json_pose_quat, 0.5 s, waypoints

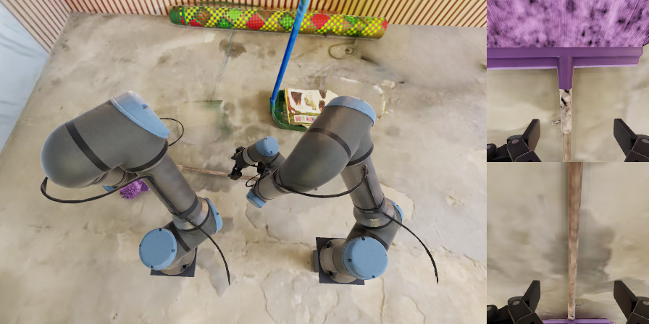R 390 127 127, 4 49 -87, -99 11 1, 87. L 425 449 140, 14 -2 -99, 98 -11 15, 87. Camera -43 51 1183, 40 2 -92, 4 -100 0
{"right": {"position": [0.390, 0.127, 0.127], "rotation": [0.183, -0.646, 0.721, 0.174], "gripper": 0.087}, "left": {"position": [0.425, 0.449, 0.140], "rotation": [0.057, 0.743, 0.666, 0.046], "gripper": 0.087}}

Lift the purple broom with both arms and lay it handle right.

{"done": true}
